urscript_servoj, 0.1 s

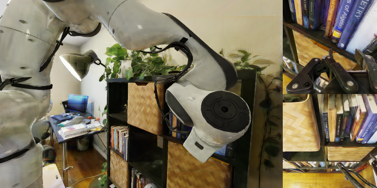R joints -29 12 -18 -128 90 126 34, 526 -333 441, 82 26 -51, 41 -89 20, 50. Camera 16 -450 653, 72 69 -7, 69 -73 2
servoj([-0.5048, 0.2066, -0.3206, -2.2307, 1.5634, 2.2003, 0.6010])
rq_move(111)

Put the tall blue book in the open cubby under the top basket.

servoj([-0.4145, -0.0737, -0.2769, -2.3203, 1.4021, 2.4954, 1.0781])
rq_move(110)
